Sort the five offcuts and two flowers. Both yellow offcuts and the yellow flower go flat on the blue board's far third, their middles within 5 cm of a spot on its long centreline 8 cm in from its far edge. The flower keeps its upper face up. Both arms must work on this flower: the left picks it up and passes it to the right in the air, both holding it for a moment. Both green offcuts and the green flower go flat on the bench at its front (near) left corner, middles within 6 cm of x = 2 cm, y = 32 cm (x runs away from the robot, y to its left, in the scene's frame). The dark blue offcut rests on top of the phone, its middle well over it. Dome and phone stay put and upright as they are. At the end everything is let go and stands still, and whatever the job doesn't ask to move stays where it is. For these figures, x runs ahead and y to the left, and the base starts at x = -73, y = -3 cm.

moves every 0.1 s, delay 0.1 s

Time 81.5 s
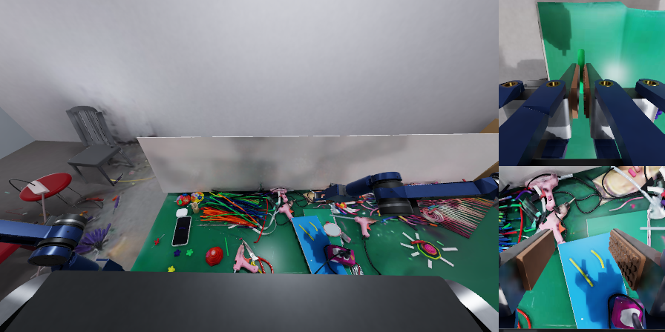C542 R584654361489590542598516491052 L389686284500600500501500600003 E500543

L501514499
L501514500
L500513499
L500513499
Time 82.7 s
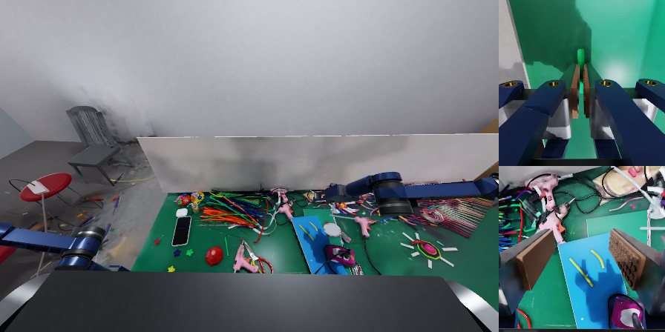C542 R584654361489590542598516491052 L389703284500600500501500600003 E500543

L500503500500500500514
L500501500500500500511
L500501500500500500508
hold
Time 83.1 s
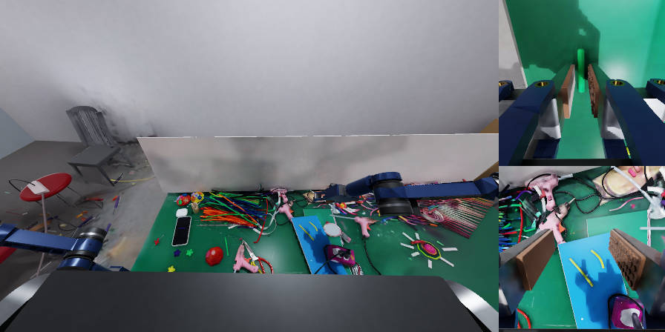C542 R584654361489590542598516491052 L389704284500600500501500600013 E500543

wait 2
L500494500
L499488500
L500487500
L499487501
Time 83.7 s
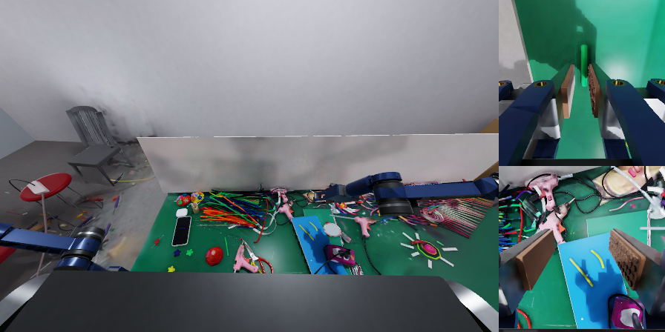C542 R584654361489590542598516491052 L390701284501600500501500600013 E500543

L500487500500500500505
L499487501500500500505
L499487501500500500507
L500487501
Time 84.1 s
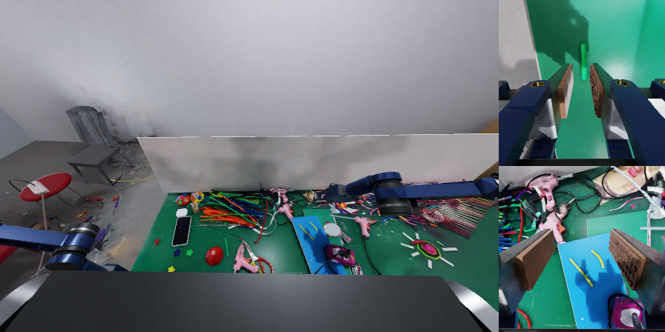C542 R584654361489590542598516491052 L390696284501600500501500600018 E500543

L500487500501500500505
L499487500
L499487501500500500505
L500487501
